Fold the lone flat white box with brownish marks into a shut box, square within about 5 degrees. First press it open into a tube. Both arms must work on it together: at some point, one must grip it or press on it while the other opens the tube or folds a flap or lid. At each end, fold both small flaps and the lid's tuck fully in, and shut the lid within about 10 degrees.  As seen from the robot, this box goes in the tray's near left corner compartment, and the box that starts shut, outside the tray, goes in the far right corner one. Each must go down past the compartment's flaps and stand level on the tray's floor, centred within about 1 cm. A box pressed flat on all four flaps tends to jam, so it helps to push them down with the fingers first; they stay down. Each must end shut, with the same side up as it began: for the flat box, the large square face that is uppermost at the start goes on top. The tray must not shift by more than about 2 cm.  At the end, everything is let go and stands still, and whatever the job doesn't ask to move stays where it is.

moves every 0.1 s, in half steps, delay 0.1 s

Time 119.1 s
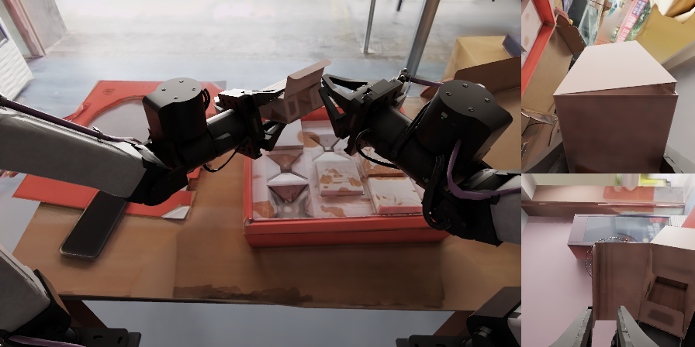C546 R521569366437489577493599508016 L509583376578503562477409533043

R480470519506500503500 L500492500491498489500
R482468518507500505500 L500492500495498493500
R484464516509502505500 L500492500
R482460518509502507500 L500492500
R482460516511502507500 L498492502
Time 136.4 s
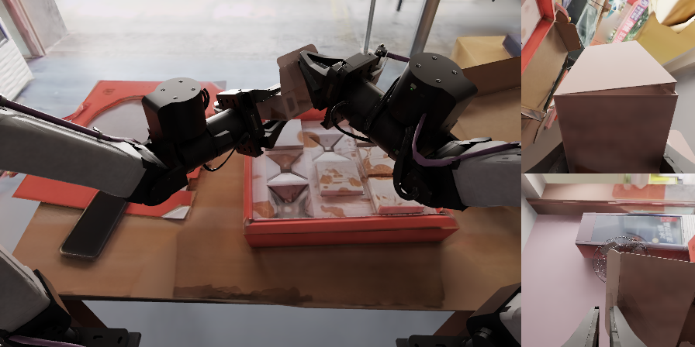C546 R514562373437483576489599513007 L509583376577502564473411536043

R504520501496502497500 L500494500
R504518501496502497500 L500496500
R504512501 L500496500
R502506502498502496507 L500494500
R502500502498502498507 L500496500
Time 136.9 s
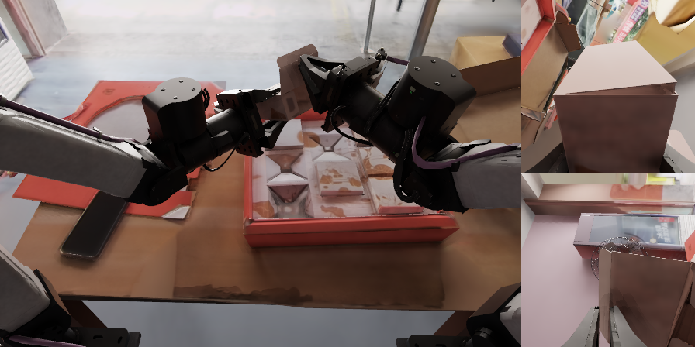C546 R515564373437485576490599512009 L509583376577502564473411536043

L500496500
L500494500
L500496500
L500496500
R502496500 L500496500
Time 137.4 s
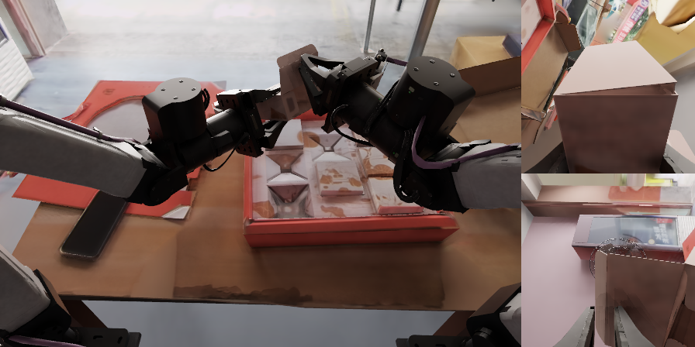C546 R515565373437486577491599510013 L509583376577502564473411536043

R502494498 L500496500
R502490498 L500496500
R502490498 L500496500
R500492500 L500496500
R500494500 L500496500
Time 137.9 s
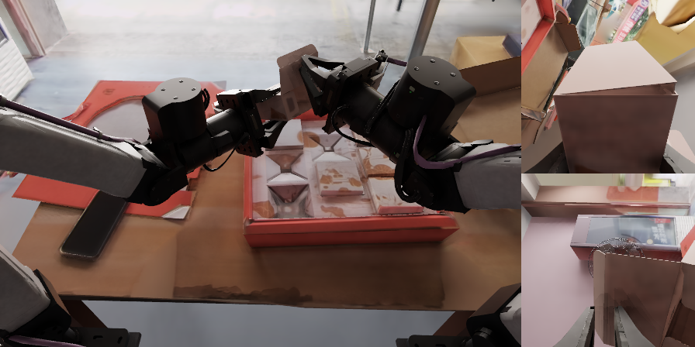C546 R515565373437487577491599510013 L509583376577502564473411536043

R500494500 L500496500
R500494500 L500496500
R500494500 L500496500
R509498491 L500496500
R518500480
R528506466502500500509 L500496500504500503500
R535524457498500498509 L500496500509500507500
R542542448493498495507 L500496500533500526500
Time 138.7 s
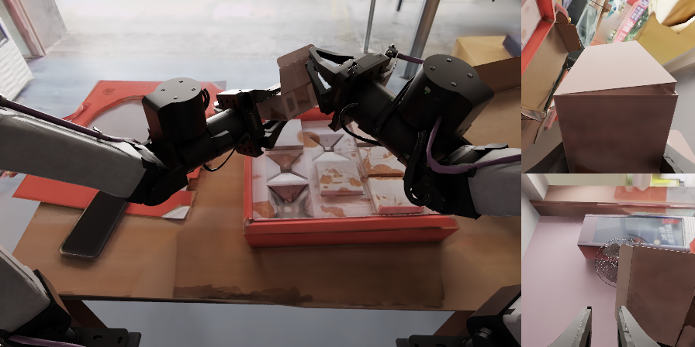C546 R518561368438481576488598514021 L509583376577502564473410535043

R546546444491498493500 L500498500556500546500
R542554448491498493500 L500498500574500561500
R533564456491498493500 L500498500583500568500
R520578467489496491500 L500492502587500572500
R517582474489496491500 L498488502590500574500
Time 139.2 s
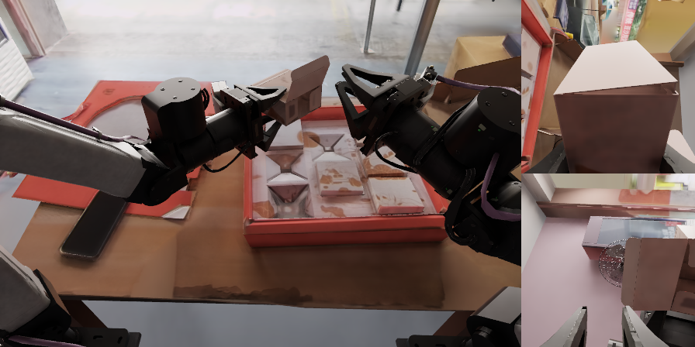C546 R528565358439481577488598515023 L508582376577502564505400498042

R512572480491496493500 L499478504590502576500
R508564483493496495500 L499474504590502576500
R501560490494496497500 L497474504590502578500
R499554494 L493478507590500578500
R494548501 L491484509588500580500
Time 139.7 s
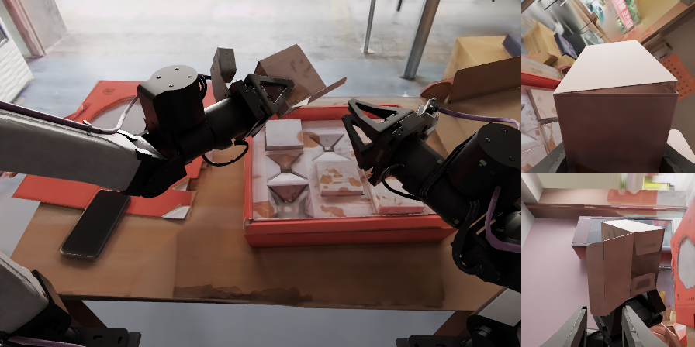C546 R530575355439486578491599511023 L509575377577500564543427448042

R489542505 L493484511588500580500
R483544512 L493484509588500580500
R482536514504496503500 L493486509588500578500
R480534519507496505500 L495496507588500578500
R478526519511496507500 L497504504588500578500
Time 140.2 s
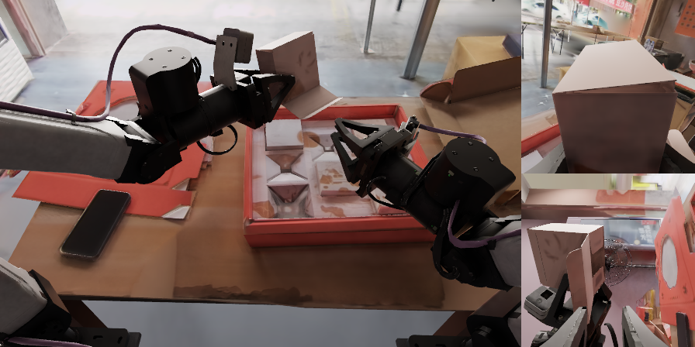C546 R527587360438492578494600506023 L508570378577500564563488424042

R481506512511496509500 L498508502564500559500
R485482506513496510500 L498506502539500538500
R492462497515496510500 L497504504519500520500
R491470495511496509500 L497502504509500509500
R493488495506496503500 L497500504
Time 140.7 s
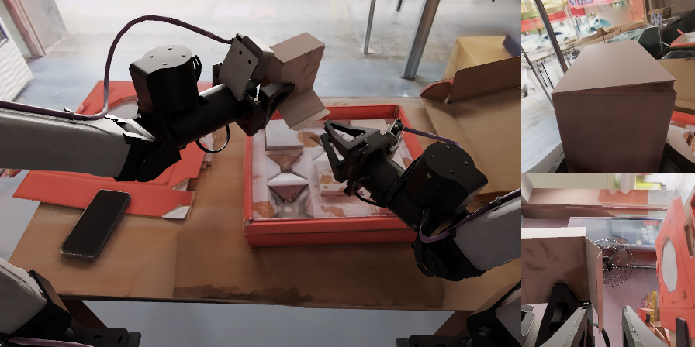C546 R524588363438488578492599510023 L508571377577502564562524425043

R493496493 L496500502
R495500495
R495500495
R496502497
R496502497
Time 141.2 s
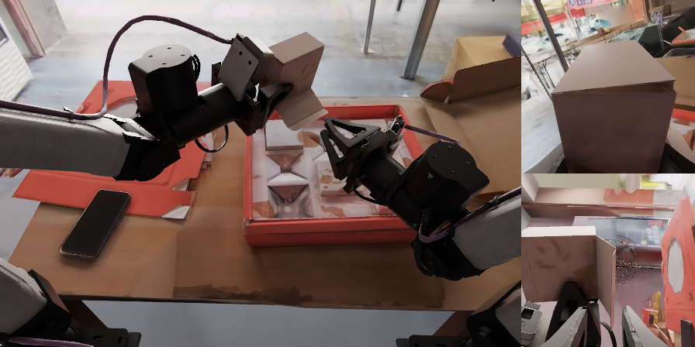C546 R524587363438486577491599511023 L508571378577502564561526425043

R496504497
R498502496
hold
hold
hold
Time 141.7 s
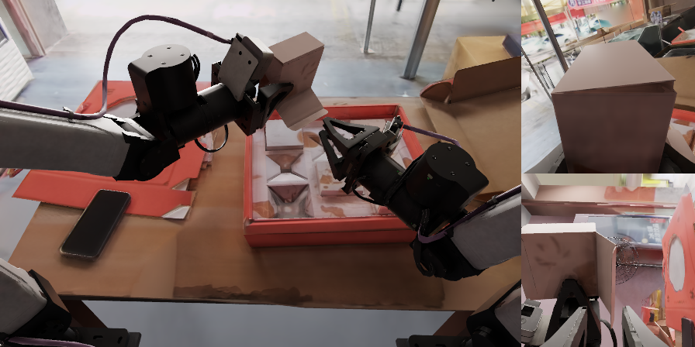C546 R524587363437485577491599511023 L508571378577502564561526425043

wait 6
R491508505
R483510512
R483510512
R486494518
R488478520507504505500
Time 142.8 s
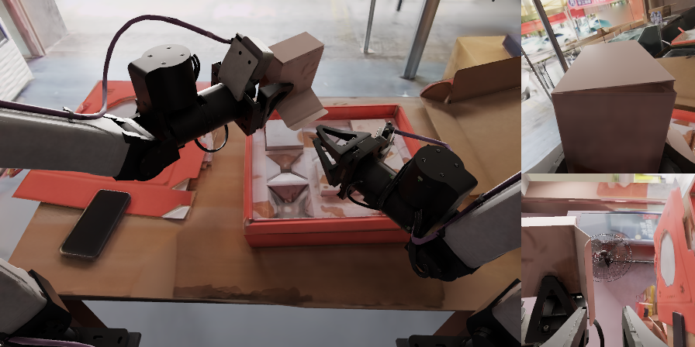C546 R521591363435490576493599508023 L508571378577502564561526425043

R489476524507504505500
R491480521505504505500
R493484521502504504495
R493486521502504504495
R492490519502504504494
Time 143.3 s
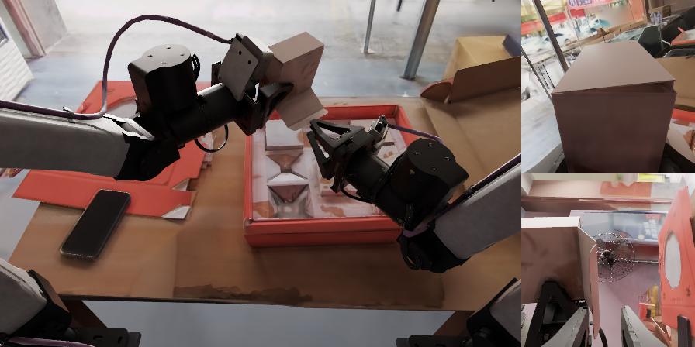C546 R519589366435487575492599510019 L508571378577502564561526425043

R494496517500504502495
R498496514
R499490512502504504493
R499490512502504504494
R499490510502504504495
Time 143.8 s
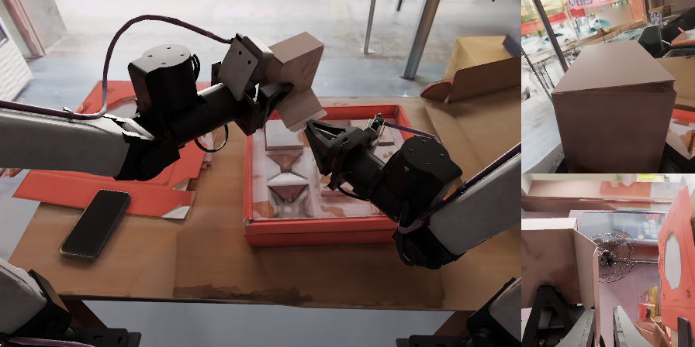C546 R518590367435488575492599509008 L508571378577502564561526425043

R501488510502504504500
R501488510502506504500
R501490508502504504500
R500494504
R500496502
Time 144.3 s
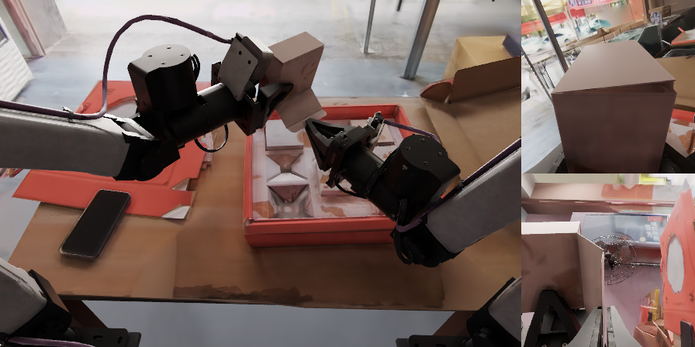C546 R518589368437486576492599511003 L508571378577502564561526425043

hold
hold
hold
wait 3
R500500500 L500500500491500495500
R502502500 L500500500484500488500
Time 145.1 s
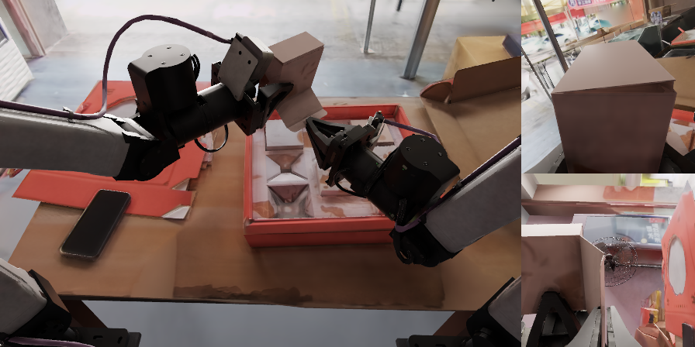C546 R518588368437486577491599511003 L508571378577502564561525425043

R504500498 L502500500473500479500
R505498495 L502502500464500472500
R511494491 L502504500455500465500
R514492486 L502506500451500460500
R520492479 L504512498444500456500
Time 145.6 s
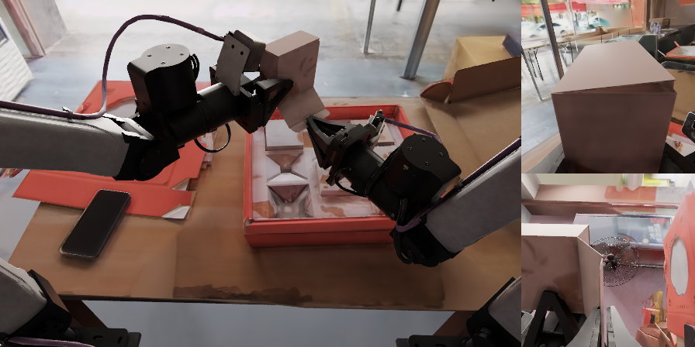C546 R518586367437483576490599513003 L508571378577502564564500423043

R525502477496500497500 L506518497442502453500
R525508477491500495500 L505524495440502451500
R524512479489500493500 L507530493438502451500
R522512479489500493500 L509534493438502451500
R520512483489500491500 L511538495438502451500
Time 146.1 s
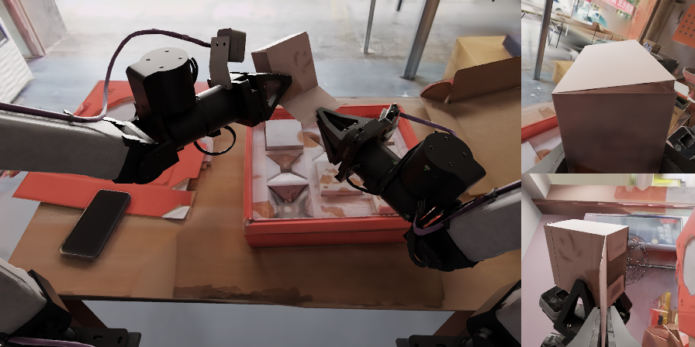C546 R522579363438479576487598517003 L507572378577501564557455431043

R519516488487500492500 L513540494438502451500
R515516490487500492500 L512542497438500453500
R509518495487498492500 L512538497445500458500
R508518497487498492500 L510534497451498464500
R504520500487498492500 L508530499462498472500
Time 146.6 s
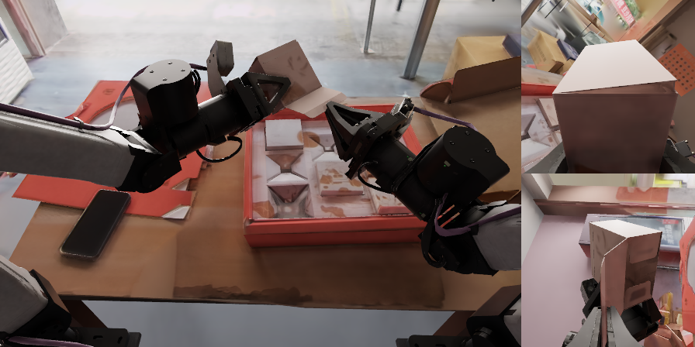C546 R524576361438480576488598515003 L507576377577501563540421453043

R502516500489498493500 L510526497472500481500
R500514502491498495500 L510524499483500490500
R500512502493498495500 L510524499489500495500
R500510502494498497500 L510524497494500499500
R500508500 L510524497
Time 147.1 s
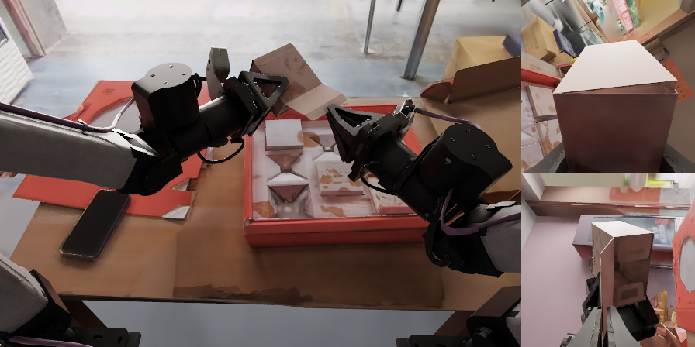C546 R525577361438484577490599512003 L507576377577500564532413462043

R500506500 L510524497
R502504500 L508522497
L504514500
L500506500
hold
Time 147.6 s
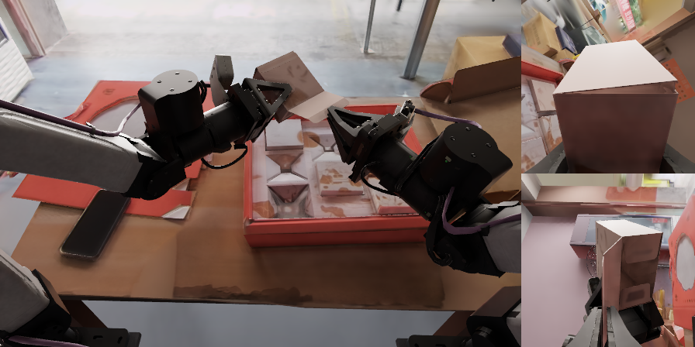C546 R525578361437486577491599511003 L508579377577502564532413463043

hold
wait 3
R498496502 L500502500496500499500
R497494506 L502504500491500493500
R497488506 L502508498480500484500
R497486506 L502512498469500476500
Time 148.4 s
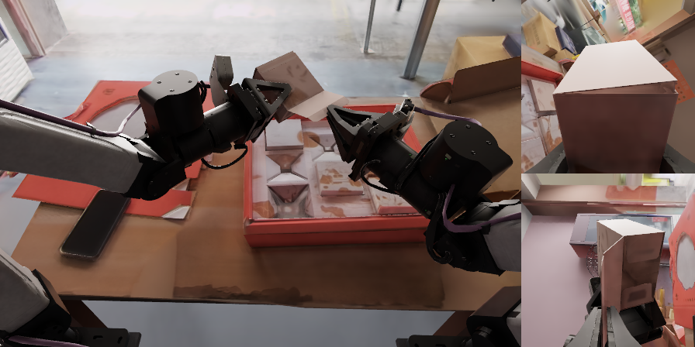C546 R524577361437485576490599511003 L508580377577502564530411466043

R495484507 L503512496460502467500
R493478509 L503510496455502461500
R490472513 L504504498451502460500
R488470516 L502502498450500458500
R486470520 L500500498448500458500
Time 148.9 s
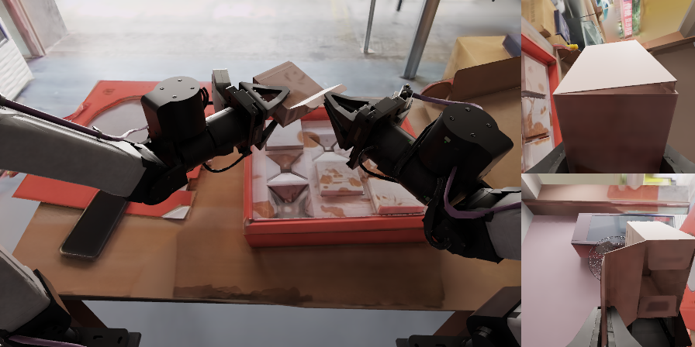C546 R523571363437485576490599511003 L509582377577502563511401490043

R483470524 L500500500448500458500
R479476529 L500504500449500460500
R478478531 L498504500449500462500
R479484529 L498504500453500465500
R479488529 L500504500458500467500
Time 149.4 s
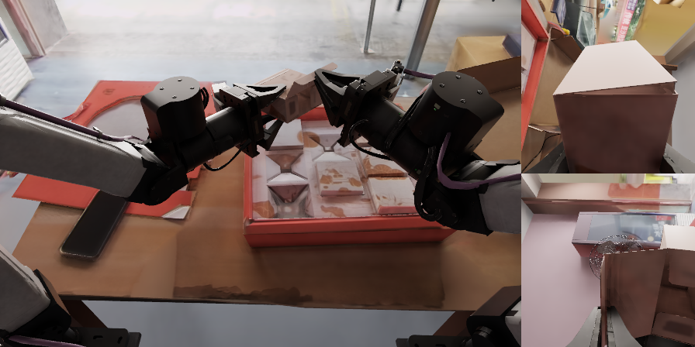C546 R519565368436486576491599510003 L509581376577501563487402518043

R483492524 L500504500462500472500
R485494524 L500504500467502476500
R488498518 L500504498476502483500
R492500515 L500504498482502488500
R495502509 L500504498487502494500
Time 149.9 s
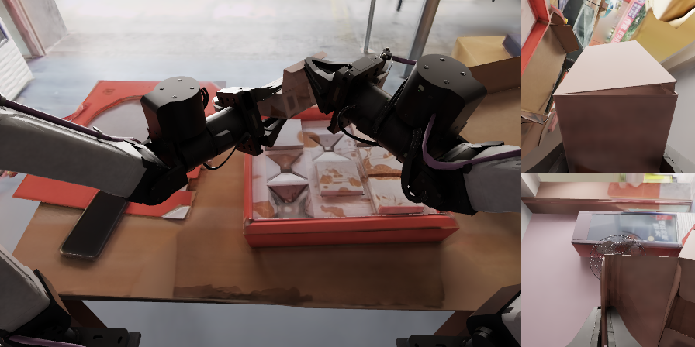C546 R516564372436486575491599510003 L509582377577501564473409533043

R497502506 L500504500492502497500
R499504506 L500504498494502499500
R499504506 L500504498
R499504504
R499502504
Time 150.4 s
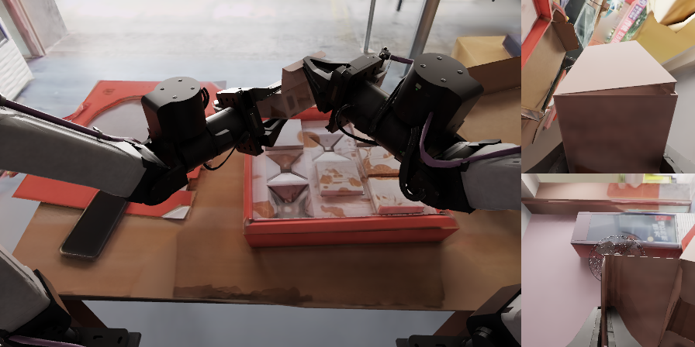C546 R516564372436487576491599510003 L509582376577502564472411536043

hold
L502496498
L502496498
R500496500 L502496498
R500496498 L502496498
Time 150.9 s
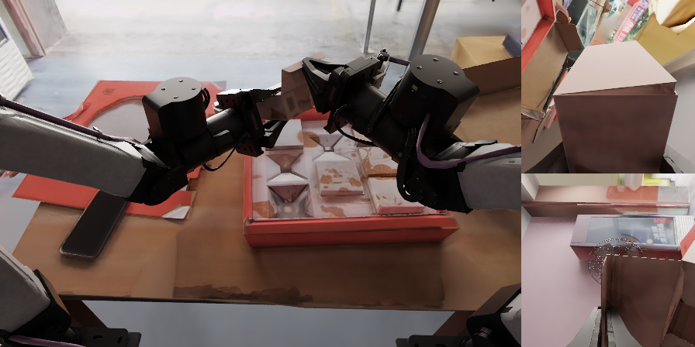C546 R515565373437487577491599510003 L509583376577502564472411537043

R500496498 L502496498
R500496498 L502496498
R500496500 L502496498
R500496500 L502496498
R500498500 L502496498
L500496500
R500500500502500500505 L500496500
R500502500502500500505 L502496498
R500502500502500500505 L502496498
L498496502
R500504498 L497496504
R500504498 L497496504
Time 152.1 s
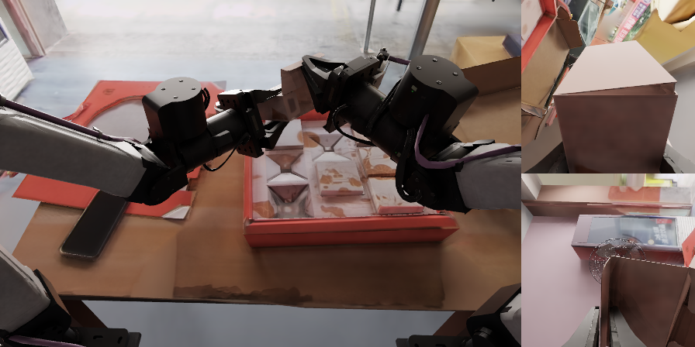C546 R515564373437486577491599511007 L509583376578502562473411537043

R502506498 L499496504
R502506500 L499498504
R502506500 L499498504
R502506500 L497498504
R502506500
R500506500
R500506500
R502506500
R502506500
R500506500
R500506500
R500506500
R500506500
R500504500
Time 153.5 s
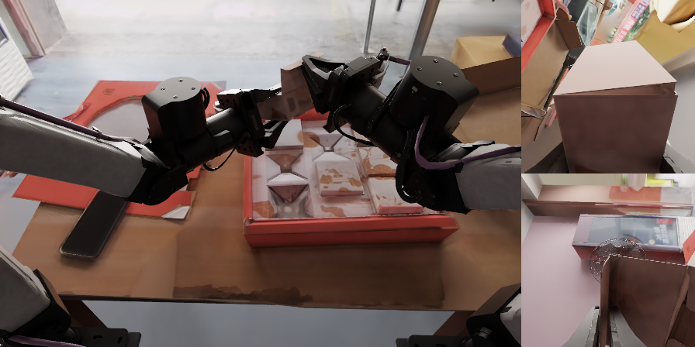C546 R515564373437485577491599511007 L509583376578502563473411537043

hold
R500500500498500500507
R500500500498500500507
hold
hold
hold
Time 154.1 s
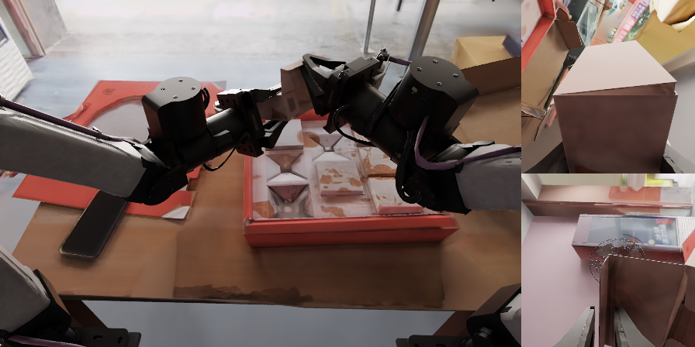C546 R515564373437486577491599511013 L509583376578502563473411537043

hold
R505500495
R509502489
R518502480
R523506473
R525510471
R525510471
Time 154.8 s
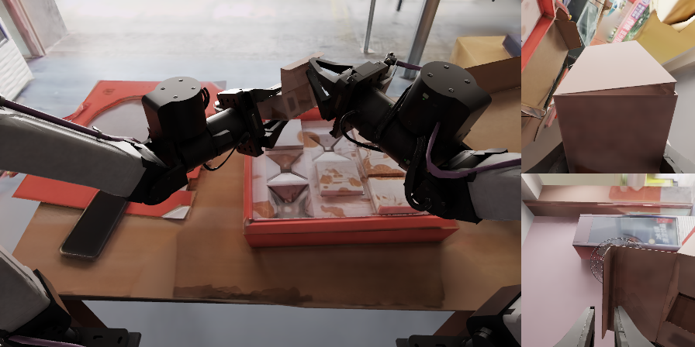C546 R518564368437485576490599511013 L509583376578502563473411537043

R528518464500498498496 L502500500523500519500
R531524460 L502500498547500539500
R531540458498498498495 L500500500567500556500
R525548461498498498495 L498500500579498565500
R511566474498498496495 L498500500581498567500
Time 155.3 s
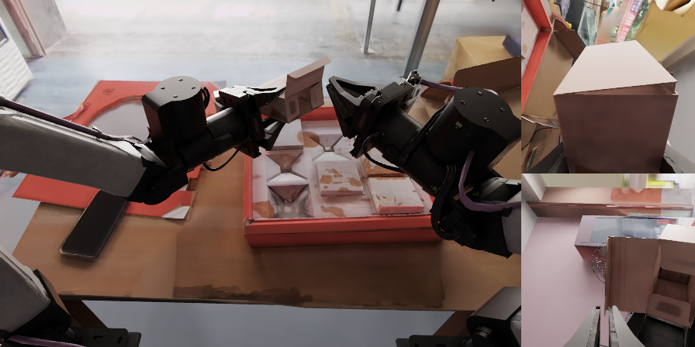C546 R525569361438485577490599511000 L509582376578502563492401513043

R503570488 L500500500579500565500
R498540496 L498502500556500547500
R500506498509498505500 L498502500536500530500
R501472496513498508506 L500502500520500516500
R501472496511498507500 L500502500511500509500
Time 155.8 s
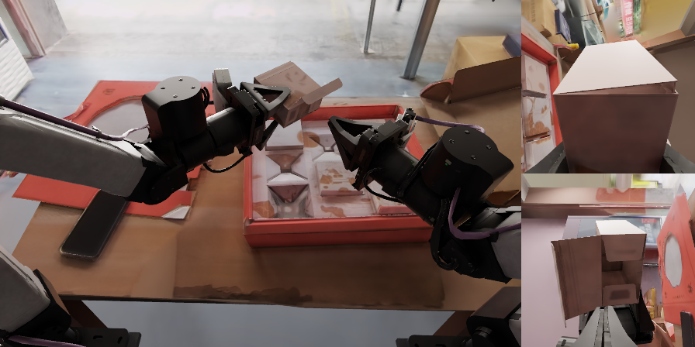C546 R526580360438489578493599508000 L509582376578502563518403481043

R498484496506498503500 L500502500506500503500
R498488496504498503500
R498490498
R500494500
L500504500
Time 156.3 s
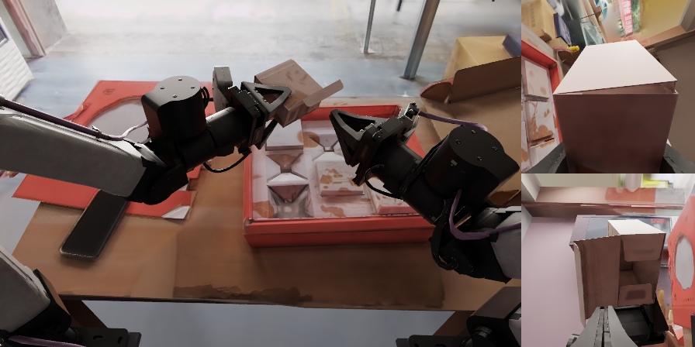C546 R526578359438485577490599511000 L509581376578501563520404478043

L500506498
L500508500
L500510500
L500510500
L500510500
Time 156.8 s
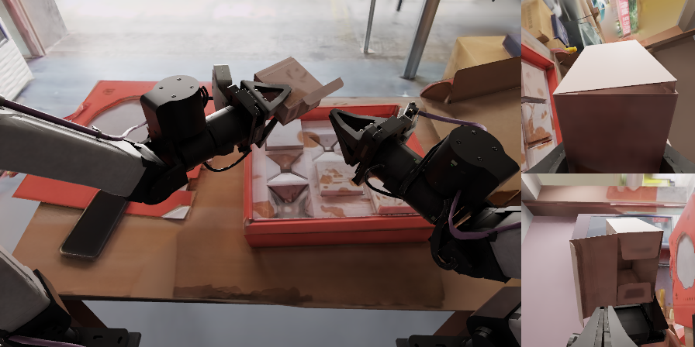C546 R526578359437485577490599511000 L509580376578500563519404477043

L500510500
R504472498 L500510500
R507442495 L500510500
R507432495 L500510500
R493432511 L500508500
R477460527493500493500 L500504500
R463482545491500493500
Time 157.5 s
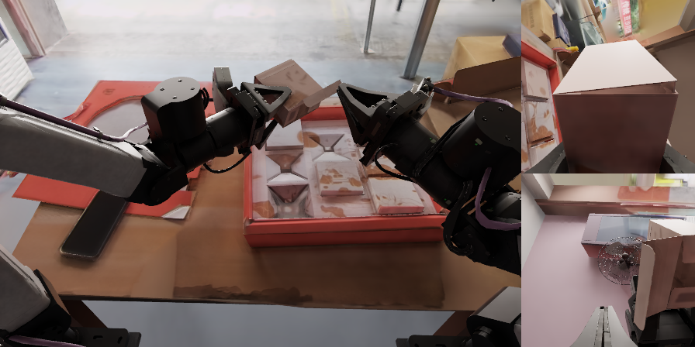C546 R526564359438481576488598515000 L509581376578501563519404478043

R458492554493500495500
R467510542496502497500
R479504523
R494490501509500505500
R503492492509500505500
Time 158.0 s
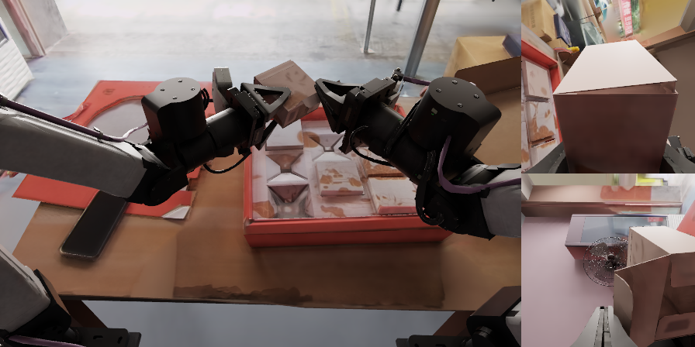C546 R520569367437489577492599508000 L509582376577502563520404479043

R508504487506502503500
R512518482
R514526482
R514532482
R510542487
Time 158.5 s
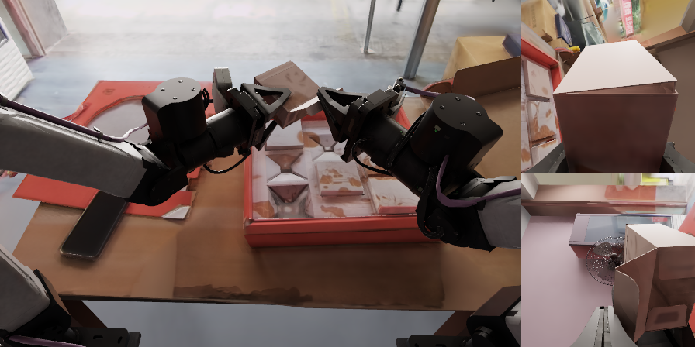C546 R522574364437488576491599509000 L509582376577502564520404479043

R509548491
R500548502
R493540509506500503500
R484518520511500505500
R479502527513502506500
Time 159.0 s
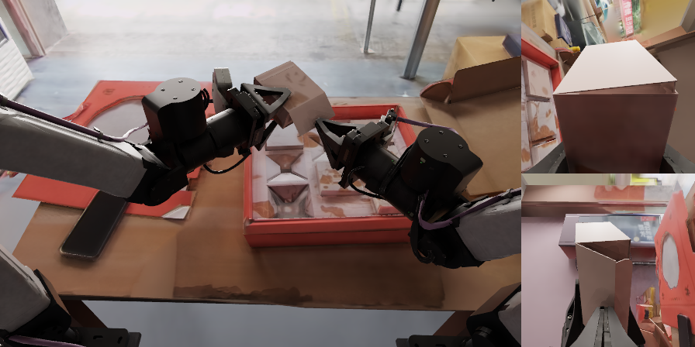C546 R521588366437493577494600505000 L509582376577502564520404479043

R477482527513502508500
R475462529515502508500
R479452523515502508500
R482458518513502506500
R487462512511502507500 L500506500
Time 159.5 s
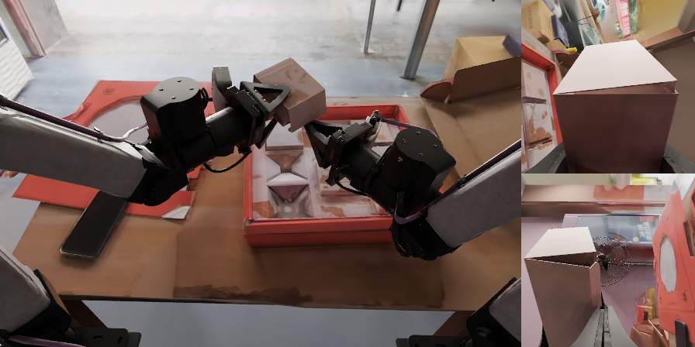C546 R517590370437491577493600506000 L509580376577500564518404477043

R491466507511502505500 L500510500
R493466505511502505500 L500510500
R493466505511502505500 L500510500
R493466505511502505500 L500510500
R495466505511500505500 L500510500
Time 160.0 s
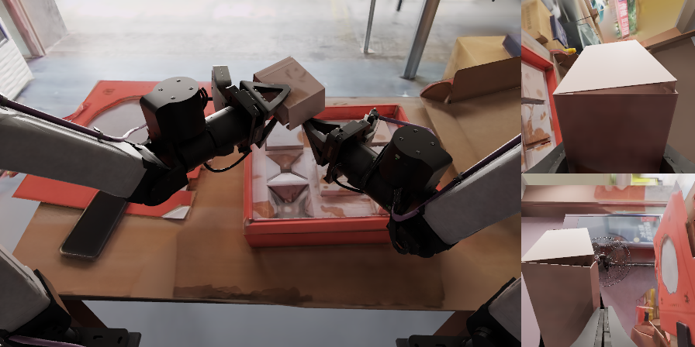C546 R517590371437491577493600506000 L509580376577499564518404477043

R508478487511500505500 L502510500
R522488469511500505500 L502510498
R542492446508500503540 L500512498497500504500
R556492429506502501540 L500508500
R547478440508502503525 L498506500
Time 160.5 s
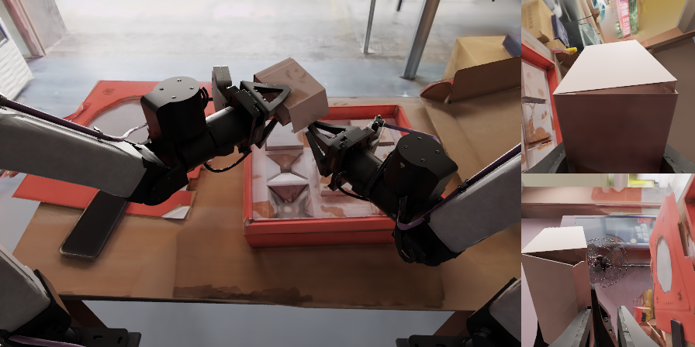C546 R521593365437494578495600504039 L509580376577500564518404478043

R525460471499506494511 L500510500512500517500
R504478498481510478510 L502502498529502525500
R491500511461514464513 L502486498546502531500
R489530524448518454509 L502476498556502531500
R491568527437520443513 L500472500560502533500
